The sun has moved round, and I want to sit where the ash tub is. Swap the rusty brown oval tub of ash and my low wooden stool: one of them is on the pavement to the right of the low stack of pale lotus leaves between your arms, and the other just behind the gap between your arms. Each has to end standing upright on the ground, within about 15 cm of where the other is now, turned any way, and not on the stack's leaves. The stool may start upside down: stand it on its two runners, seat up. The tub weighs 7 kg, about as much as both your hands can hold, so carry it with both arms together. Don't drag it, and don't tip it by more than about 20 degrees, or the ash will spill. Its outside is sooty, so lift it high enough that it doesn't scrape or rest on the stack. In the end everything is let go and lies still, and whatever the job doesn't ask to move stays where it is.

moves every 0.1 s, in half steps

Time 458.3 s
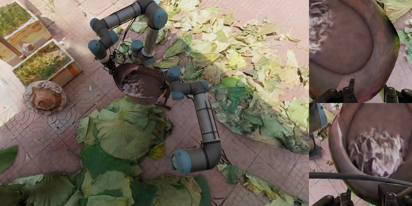C571 R428791413523597495511492401048 L524792375490599507593507535047

R546492487 L546490485
R546492487 L546490485
R546492487 L544490484
R546492487498504501490 L543492483
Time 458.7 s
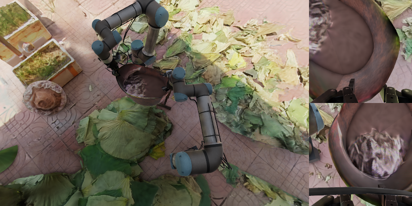C571 R433791411523597495511492401047 L529792374490599507593507535047

R546492485 L543492483502502501490
R548494485 L540492485
R551494484 L540492485
R551494484 L542494485
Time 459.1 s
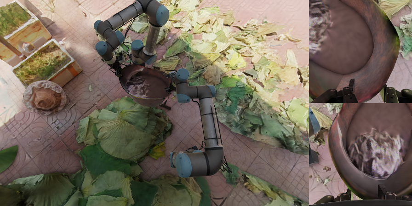C571 R439791410522597495510492401047 L534792371490599507594507534047

R551494484 L542492485
R551494484 L543492483
R548492485 L542492485504502501490
R546492485 L543492483
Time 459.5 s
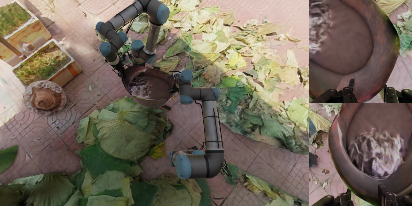C571 R445792408522597495510492401047 L540792369490599507594507534047

R546494485 L543494483
R546494485 L544494484
R546494485498502499490 L545494482
R546494485 L545494482
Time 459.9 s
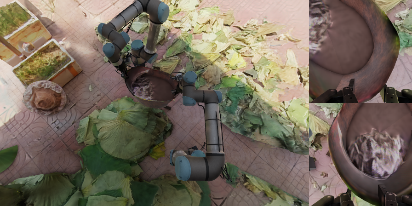C571 R450792406522597495510492401047 L545792367490599508594507534047

R546494485 L545494482
R548494485 L545496482
R548496485498504501490 L543496483502502501490
R551496484 L540496485
